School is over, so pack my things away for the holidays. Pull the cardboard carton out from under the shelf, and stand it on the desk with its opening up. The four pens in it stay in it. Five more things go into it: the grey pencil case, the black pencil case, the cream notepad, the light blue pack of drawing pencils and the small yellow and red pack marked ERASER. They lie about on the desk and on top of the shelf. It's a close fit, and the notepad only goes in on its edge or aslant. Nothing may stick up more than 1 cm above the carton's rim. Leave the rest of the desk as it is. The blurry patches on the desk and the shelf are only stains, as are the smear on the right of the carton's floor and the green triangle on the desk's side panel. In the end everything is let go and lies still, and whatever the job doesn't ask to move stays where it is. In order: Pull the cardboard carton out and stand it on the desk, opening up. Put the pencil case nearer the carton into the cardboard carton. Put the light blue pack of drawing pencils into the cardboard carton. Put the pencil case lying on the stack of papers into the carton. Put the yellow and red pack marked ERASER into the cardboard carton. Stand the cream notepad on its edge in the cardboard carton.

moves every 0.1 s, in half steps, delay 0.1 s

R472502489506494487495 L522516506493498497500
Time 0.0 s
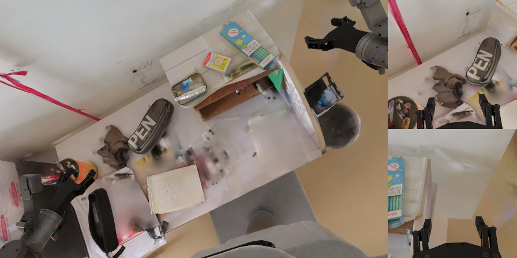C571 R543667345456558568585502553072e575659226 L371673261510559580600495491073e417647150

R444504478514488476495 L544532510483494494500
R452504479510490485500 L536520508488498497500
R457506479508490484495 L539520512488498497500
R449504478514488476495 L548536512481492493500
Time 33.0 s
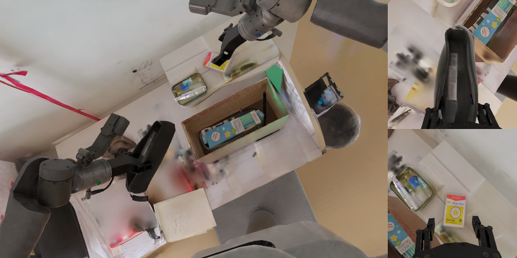C571 R477661336444581516531502595062e584607287 L425671269531592526589482458045e374596181

R491502505499508497500e490492506 L539484530504514500490e500518542
R496502509502508496500 L541486526504514502490e503518546
R496502513502514496500 L553488532503518504490
R492506507502514496500 L565484536504522502490
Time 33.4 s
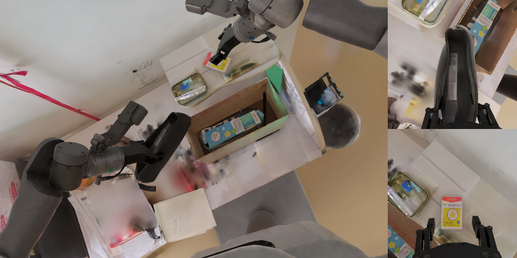C571 R476663338448583521539501592062e582607287 L435669274533591524583484446045e374600192

R492504503501508498500e490488506 L540486528504516502490
R493500497e498472508 L542490524504516502490
R502494505 L555494529505518504490e512484568
R502496505 L569494531505522504490e519478580
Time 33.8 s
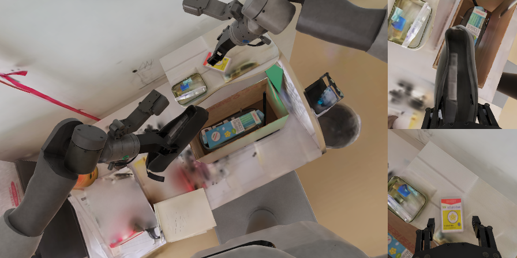C571 R475664339450583524544500590062e580607288 L446668280534592520575486436045e376602204

L539494525504514506490
R499496502e502474505 L542494523505514504490
Re501468507 L555498524504520506490
R505496504 L569498527504524506490e536472577
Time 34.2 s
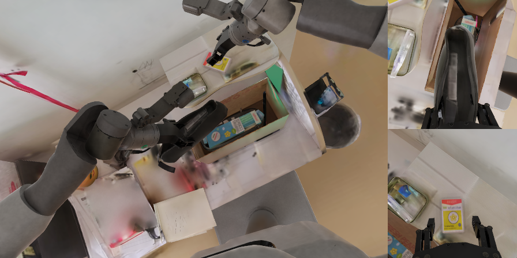C571 R475663339450583524544500590062e580604289 L457668284533593518567490426045e380599217

R500500500 L546498520505514504490e524462552
L541496522504514506490
L551498527504518506490
Re500470504 L563496526504520506490
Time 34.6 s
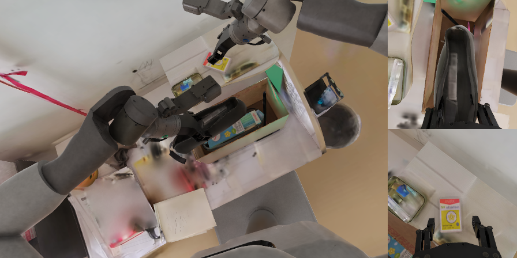C571 R475663339450583524544500590062e580603289 L468668288532594515557494418045e386595230

Re499468506 L544498519505514504490e537464547
R505498504 L536498517503512504490e532456535
L526496519502510505490
L527494517503508504490
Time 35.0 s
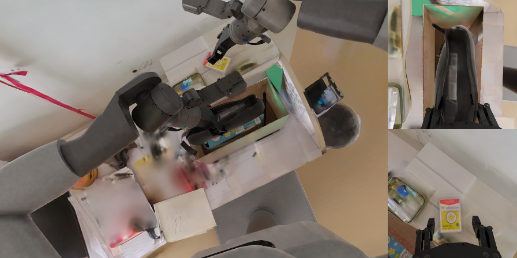C571 R475663339450583525544499590062e580599290 L477669291530595513548497412045e394590239

L523496513504508502490
Re498476504 L518496509502506501490e524456516
Re498476504 L515496510502504501490e523448513
R503498504 L505494513505504504490
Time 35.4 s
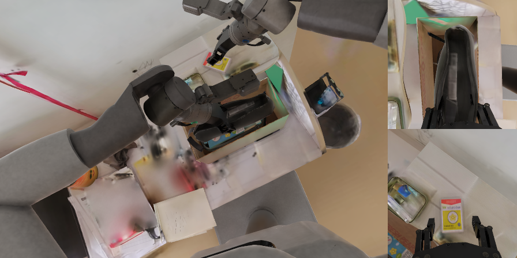C571 R475663339450583524544500590062e580598290 L482669292530595512543498410045e399585244

L506496510
L510496507502502501490
L510496507503504499490e519462507
L510496507e522456506
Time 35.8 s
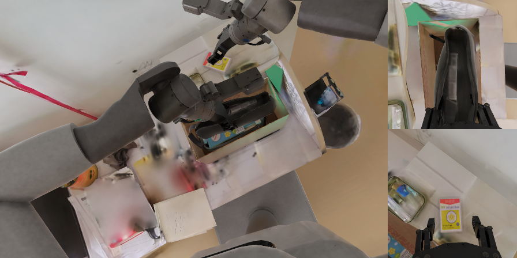C571 R475663339450583524544500590062e580597290 L484669293529595512541499409045e402582245

Re496482503 L499494511
Re496482503 L501494507
L503494504
L503496504
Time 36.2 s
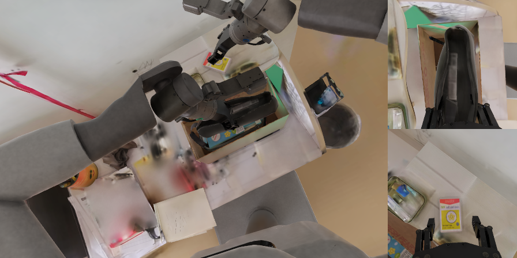C571 R475663339450583525544500590062e580595290 L485669294529595512540500409045e404577246

L502496505
L502496505
L501496503
L502496501
hold
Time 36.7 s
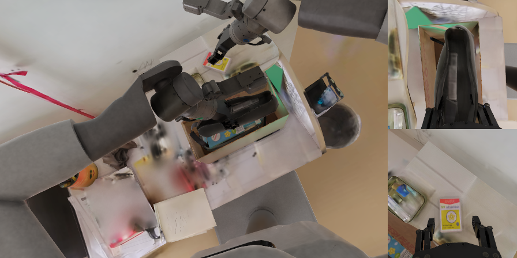C571 R475663339450583524544500590062e580594290 L485669294529595513540500409045e404577246

hold
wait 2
R499520497 L491520505499502502490
R495538496 L480542508
R498552495497500496500 L485564504
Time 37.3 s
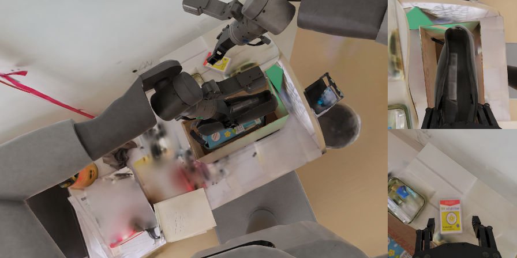C571 R474665339450583525544500590062e580595290 L484671296529595513539501408045e405578246

R497552496 L495574497
R499536497497500496500 L498554495
R500536496 L498554495
R497540501498500495500 L500566500
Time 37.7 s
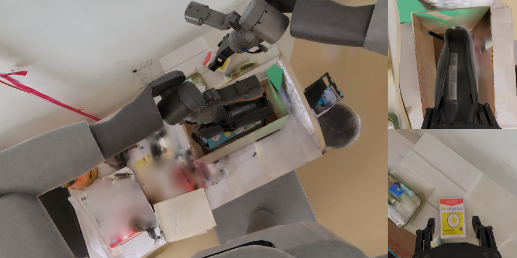C571 R474673339451584524544500590062e577598291 L483682296529595513540500408045e405584248

R499536497 L499554493
R499528497 L498542495
R500530500497500496500 L500542500
R499526497 L499534497
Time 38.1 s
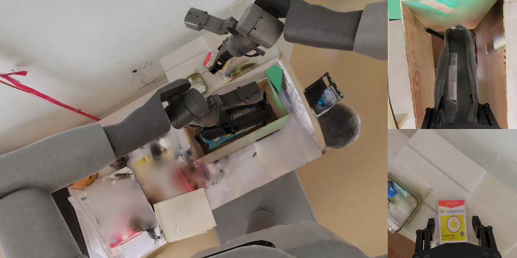C571 R473679339453585523544500590062e575600292 L483692296529595513540500408045e407589250

R499516497 L500518496
R501510498500500500460 L501506498499500502523
R503506499500500500460 L501504498499500502523
R503504499500500500460 L498504499500500500519e496510498
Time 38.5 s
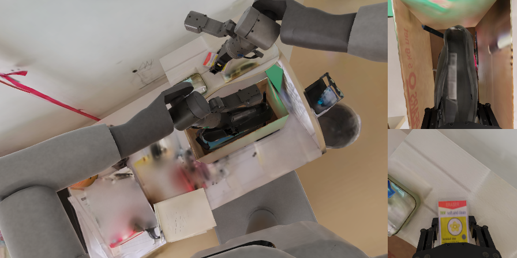C571 R473681339454586523544500590049e573601292 L483695296528595512540500408055e407591250

R504504497498500499460 L498504499e495510497
R504504497498500499460 L498504495
R503504499
R503504499
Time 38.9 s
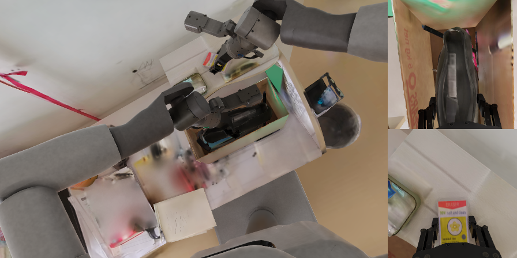C571 R473681339454586522544500590049e573600292 L483695296528595512540500408066e407591250

R509478500 L498454499
R514450502 L500406500
R513442495504490502490 L499398502510502494500
R513450482504482502490 L495418491517502488500
R517470479502484501490 L493442488514502489500e451492459
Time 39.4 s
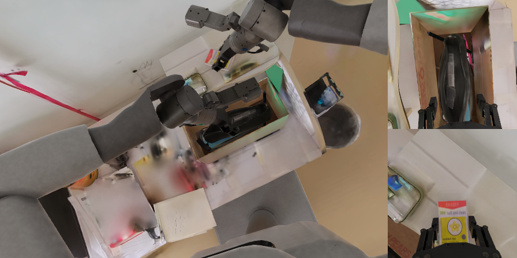C571 R476674337454586520539500592049e577597291 L482680295531594515539502408066e402585245

R517478475504480502490 L493466481520504485500e443512448
R517484464504472502490 L493486472526504477500
R520488459501472503490 L490500462527504475500
R519492460501472503490 L488504461527502475500
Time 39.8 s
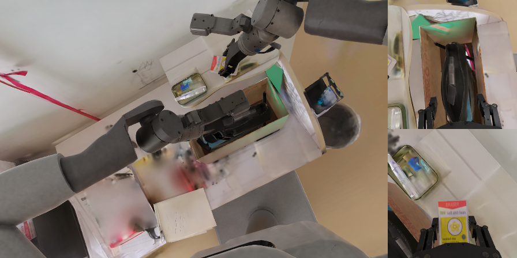C571 R480671330450586512523499597049e583593289 L481673291543585530538514408066e390586233

R520496459502472501490 L489506459526504475495
R521496457502472501490e526496488 L488508461525504476495
R521496457502470501490e524500487 L487508463526502477495
R520500454499472502490 L489508464527502475500e469540416
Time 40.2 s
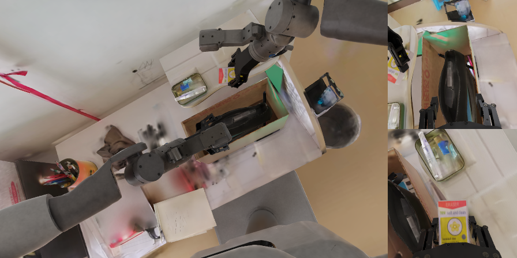C571 R485671321449586502501499600049e588590287 L479673285558567546538527412062e380592217

R521504452499472502490 L487508463526502475500e478540421
R524504454500470500490 L484510464525502476500
R524504454500470500490 L482512463526502477500
R523506456500472500490 L481516462526502477500
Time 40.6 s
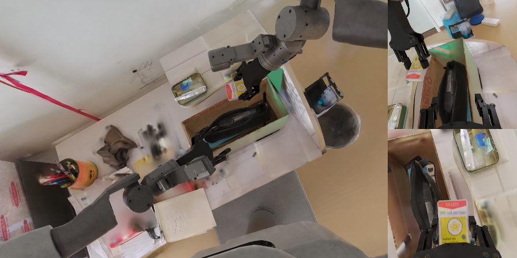C571 R490673311450586490480500598049e592589285 L477672279571543556541540418060e375599203

R524508454500472500490 L479520457527502480495
R524508454500470500490 L475522455528502483495e501540465
R513502473500482500490 L472528447527502484494e505544467
R501496494 L468532442530498488500
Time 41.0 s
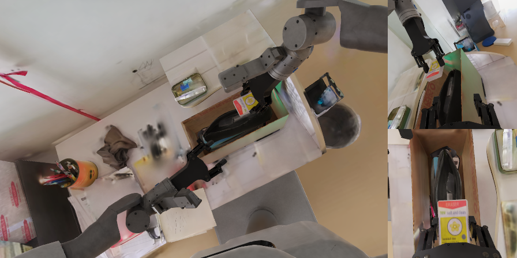C571 R495675301453586480461500592049e594589283 L474674270577518561545552428056e375606196

R497494501 L468538438527498495495
R497496501 L470540437522498500500
R497496501 L473534445520498501500
L475538446515498505500
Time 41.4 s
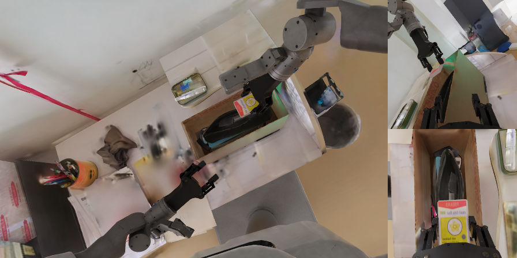C571 R495675301453586479460500592049e594588283 L467679258577501564548565441050e377612192

L473540445515496510500
L470540443516494512500e507522472
L480530459509496509500e506516474
L476530462506492512493
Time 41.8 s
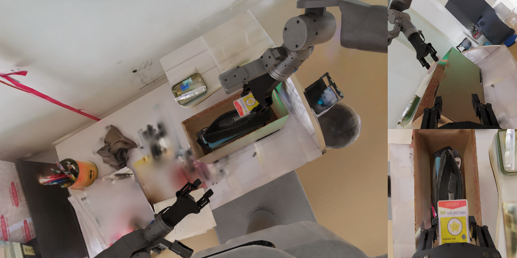C571 R495675301453586479460500592049e594588283 L463685249576498565545574450050e378616189

L472534453512492517493
L468542442511492519500
L481530462506494512500
L482530463504494515500e504506473
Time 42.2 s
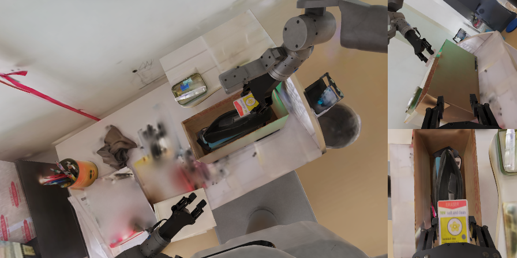C571 R495675301453586479460500591049e594588283 L457693239572501570539583459044e379618185

L475536455507490521500e506506465
L469538450505488522500
L472538447505490522495
L470540448507488523495
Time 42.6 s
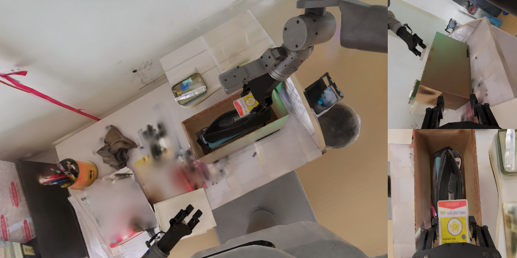C571 R495675301453586479460500591049e594588283 L451699231566508575529590466043e380620180

L476538448506490520500
L478538449506490520500e513518468
L474542448506490525500e517520464
L476536453504490520500
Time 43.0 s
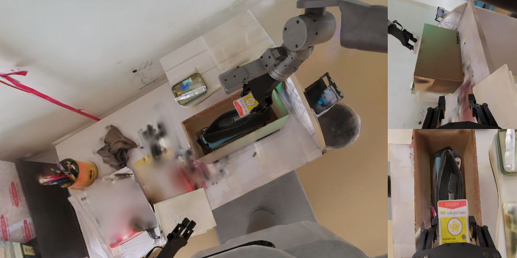C571 R495675301453586479460500591049e594588283 L445707221558514581515595473039e382623176

L476534453505490518500
L478534454506490520500
L479532457505492518500
L488518474502496510500
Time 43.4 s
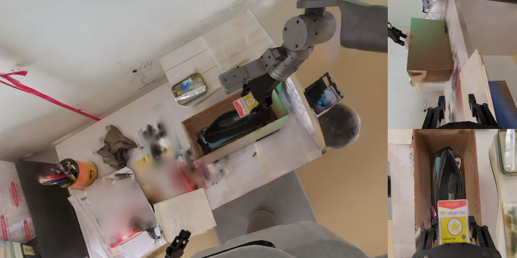C571 R495675301453586479460500591049e594588283 L441713213550518585504597477039e385627170

L486516478500494509494
L488516479502496510494
L491516478503496508500
L491512482503496508500
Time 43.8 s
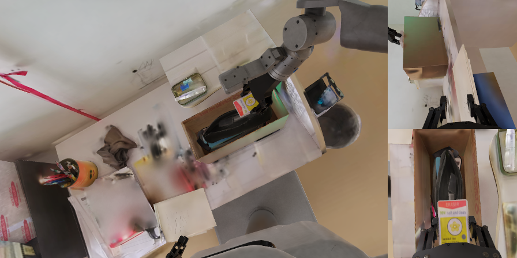C571 R495675301453586479460500591049e594588283 L438718208546520587497598479034e389628162

L492510485502496505500
L493508488502498505500
L494506490
L495504491501498503500
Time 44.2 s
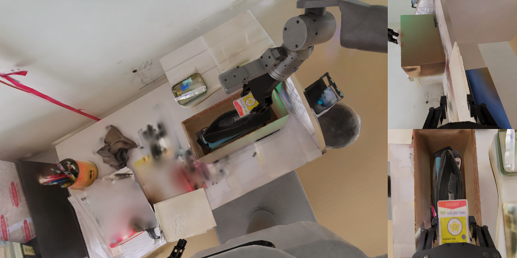C571 R495675301453586479460500591049e594588283 L436720205543520588494598480034e392629157

L497504492
L497506492501498503500
L495506491
L498502495
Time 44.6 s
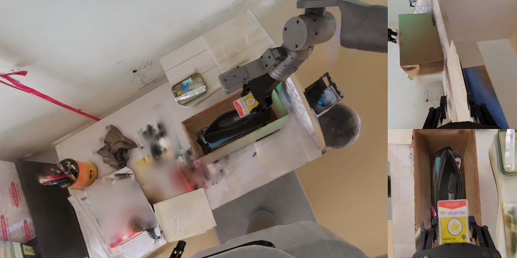C571 R495675301453586479460500591049e594588283 L435721204541521589492598481034e394630155

hold
hold
hold
R495520491 L512508521
R491540482 L524518543
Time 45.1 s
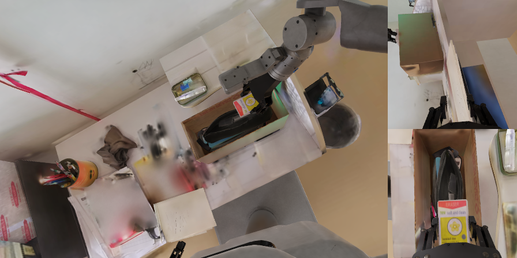C571 R495675301453586480460499592049e593589283 L436721204541521589492598481034e395630154

R498550481 L524518552
R503548488 L520516545
R504534497 L513508528e513508491
R504520497 L506502514e511502486
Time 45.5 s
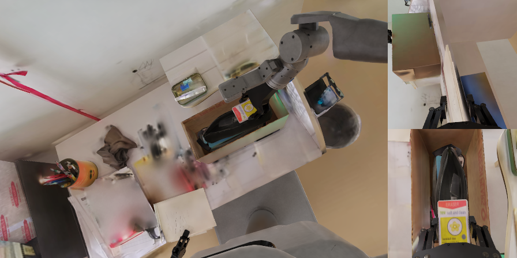C571 R493683299453586480459499591049e592591284 L440725213542521589492598481034e396633156

R503510499498500499514 L498502504499496502467
R504506500499500497513 L500502500499498502467
R503506499501500498511 L500500500500500500480
R503504499 L498502499500500500493
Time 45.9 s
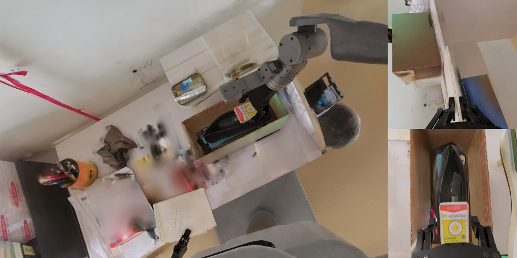C571 R493684299453586479459500591060e591592285 L440725214541521589492598481008e398634154

R503504499 L498502499499500502493
R502502501 L500502500499500502493
R502502501
R502472501 L522502509
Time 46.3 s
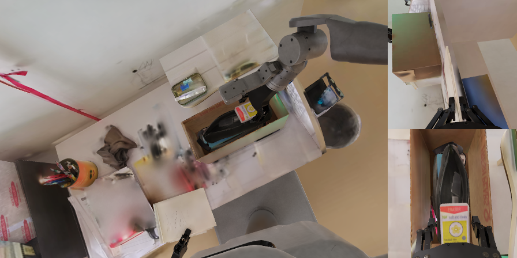C571 R494685299454586479459500591060e591592285 L440725214541520589492598481008e398634154

R502442501 L546502520
R496446505e516492490 L541500515
R525452517502508501500e534494474 L526468515
R556448522500514500500 L521440517498500499493
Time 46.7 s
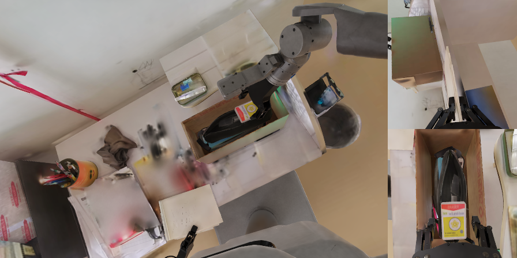C571 R494677299454587480459500591060e593590284 L446725217540521589491598481008e399635154

R565462531500516500500 L519434520493502492494
R562480532502516501500 L516444523487504489500e465446499
R559492526501514498500 L514448522489504490500e471450501
R559494524501514498500 L516448527486502487500
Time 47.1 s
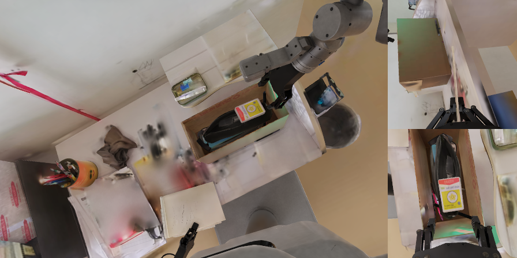C571 R508671305453587485470501596060e604588274 L450714221543526586494596474004e391623154

R562494528501514498500 L521450530481502484500
R560494527500514500500 L521450530485504484497
R559494529502514501500 L522450533484504483497
R566496529501514498500 L522450537479504483497
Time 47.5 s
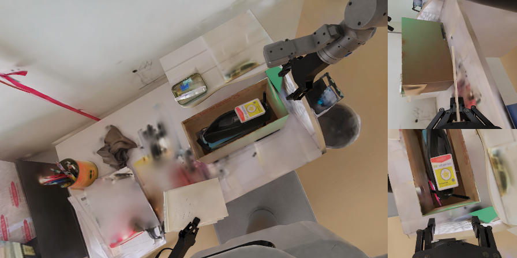C571 R521670310452587490480501598060e610588267 L453706226547534581503591460004e385614158

R549496523501512498500 L520456532486504487497
R521496512e509510486 L519454534483506485497
R505496503 L524450538475506479497
R499500497 L527438546477506478497
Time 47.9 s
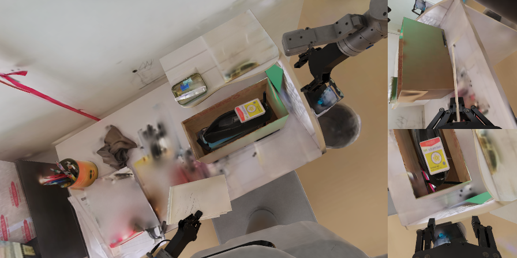C571 R529669314452588493486500599060e614588263 L457700230553541574511583446004e380606162

L528440544476506480497
L526442543476506480497
L526442543476506480497
L524446543477506482497
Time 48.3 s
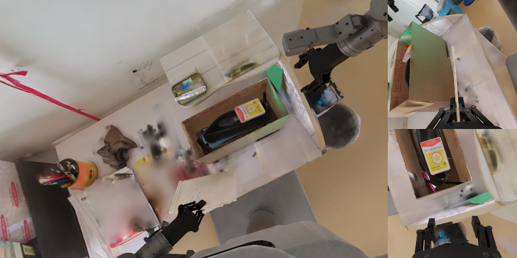C571 R529669313452588493486500599060e614589263 L462690238563547562521567429004e377597167

L523446540480506482497
L522448537480506482497
L519452538481506484497
L521450539481504484497
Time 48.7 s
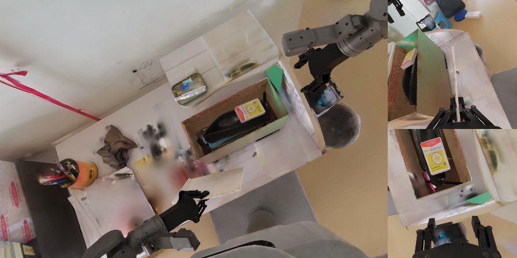C571 R529669313452588493486500599061e614589263 L466681244572549550526547416004e377594168

L523450540480504482497
L524448543477504482497
L521448548476504482497
L522444551476504482497
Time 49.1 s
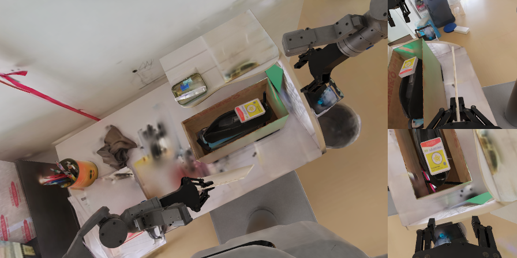C571 R528669313452588493486500599061e614589263 L471673250579548537528526407004e377600168

L523444553475502483497
L525440554475502483497
L526440557475502483497e526596552
L516460541487502489497e520562536
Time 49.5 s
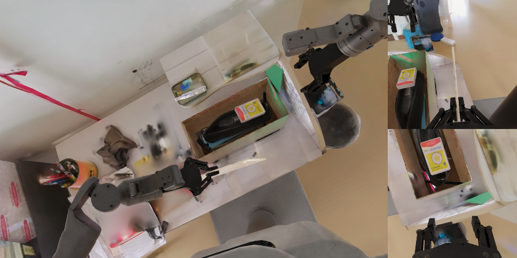C571 R528669313452588493486500599061e614589263 L476663258586544524526500404004e380617173

L516460541488500492497
L520456545478500491497
L518460537486502491497
L517464539487500498497
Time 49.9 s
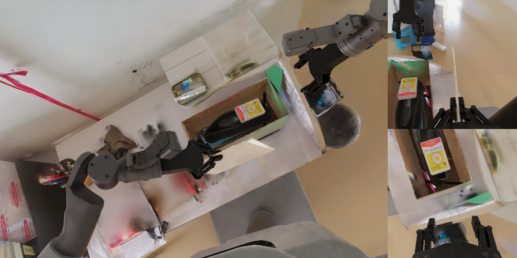C571 R528669313452588493486500599061e614589263 L480653267590540516524482405004e384630186

L518462546479498501497
L516466536489500499497
L510480536495498511497
L509486537490498520497
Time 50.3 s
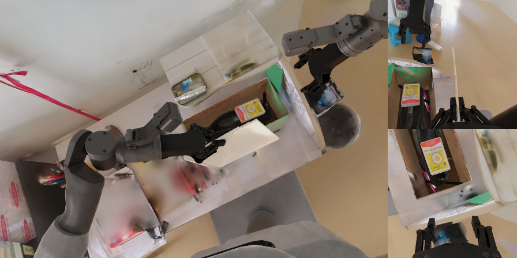C571 R528669313452588493486500599061e614589263 L483648274590543511526471408004e387633198

L508482535497498516497
L503492530501496521497
L500500527501496525497
L502496523503498521497
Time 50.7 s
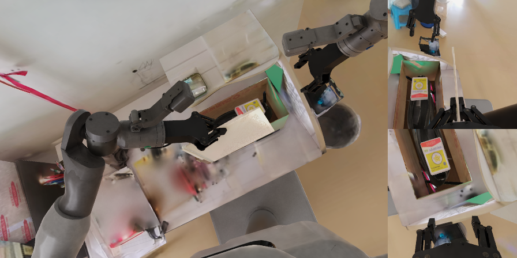C571 R528669313452588493486500599061e614589263 L483647280582556511532472410004e389632209

L499498515503498512497
L500500513502498510497e492472521
L500502513503498512497e491468524
L496502513502498514497
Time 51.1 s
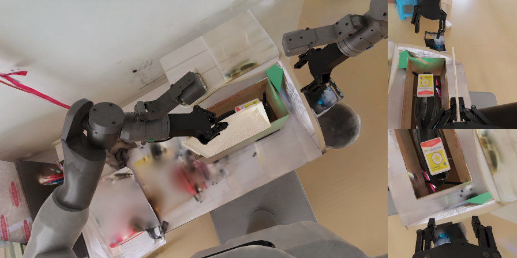C571 R528669313452588493486500599061e614589263 L484647283576564513536476410004e389628215

L497500512501498512497
L498498513501500512497
L498500513501500512497e496470522
L502500510502498510497e493468519
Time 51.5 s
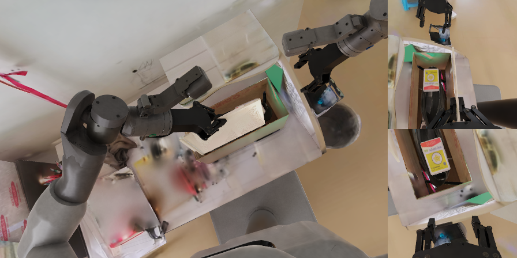C571 R528669313452588493486500599061e614589263 L483647285571570513538478410004e389624219

L497500507503498508497
L496500503
hold
hold
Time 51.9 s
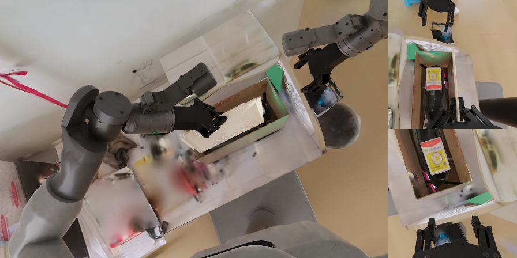C571 R528669313452588493486500599061e614589263 L483647287568572514539480410004e388621222

hold
L502530505505500504497
L505560509505500507497
L507550499
L508550497499502502497
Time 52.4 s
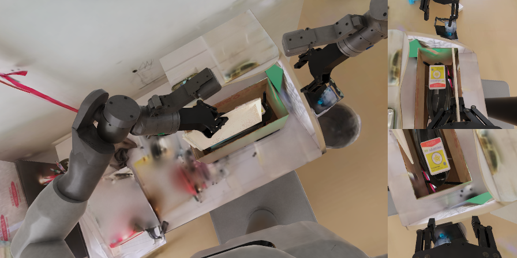C571 R528669313452588493486500599061e614589263 L483654288565574516540484410004e388622221

L507564499501502503497e497500496
L509576495498502504497e499502497
L502552496
L505550498498500504497
